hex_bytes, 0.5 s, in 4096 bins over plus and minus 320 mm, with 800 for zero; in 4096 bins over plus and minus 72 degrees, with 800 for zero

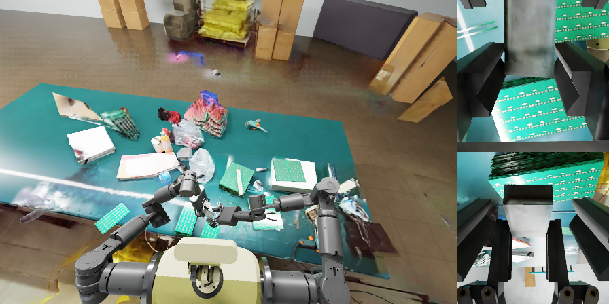R -71 1037 402, -65 70 29, -41 -1 -91, 55. L -112 1040 424, 12 99 -7, -40 -1 -91, 34. Camera 1236, 2 77 64, 100 -2 0

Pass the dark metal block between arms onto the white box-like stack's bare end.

80780C802805801801D297F97FB7F98037FF7FBFFF
